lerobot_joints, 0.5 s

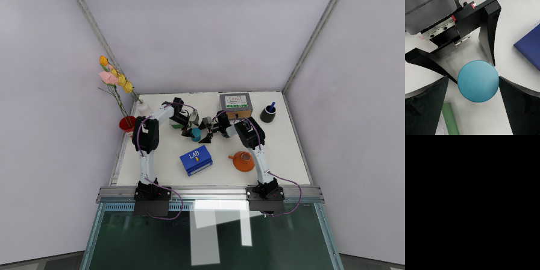R joints 27 139 76 41 -78 -22, 359 60 26, -27 96 -8, -96 -27 -2, 85. L joints -16 123 93 -55 55 86, 368 76 81, -19 -80 -57, -97 24 -3, 87. Camera -170 0 962, 50 3 -87, 0 -100 -3
{"right_j1.pos": 27.0, "right_j2.pos": 139.3, "right_j3.pos": 76.1, "right_j4.pos": 41.2, "right_j5.pos": -77.7, "right_j6.pos": -22.4, "right_grip.pos": 98, "left_j1.pos": -16.5, "left_j2.pos": 122.6, "left_j3.pos": 92.5, "left_j4.pos": -55.4, "left_j5.pos": 54.7, "left_j6.pos": 86.4, "left_grip.pos": 100}

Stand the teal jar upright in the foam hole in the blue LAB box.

{"right_j1.pos": 26.3, "right_j2.pos": 138.2, "right_j3.pos": 74.4, "right_j4.pos": 37.5, "right_j5.pos": -72.2, "right_j6.pos": -19.3, "right_grip.pos": 100, "left_j1.pos": -16.5, "left_j2.pos": 118.5, "left_j3.pos": 96.9, "left_j4.pos": -65.5, "left_j5.pos": 57.2, "left_j6.pos": 86.2, "left_grip.pos": 100}
